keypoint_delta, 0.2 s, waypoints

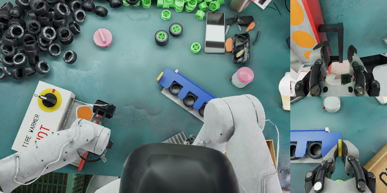R 268 1242 131, 49 56 67, 81 0 -58, 6. L -153 1242 60, 0 100 0, 94 0 -35, 38. Camera 1299, 0 99 17, 100 0 0

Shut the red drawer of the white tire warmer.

R500499500505502496495502504 L500507501497500502506500500
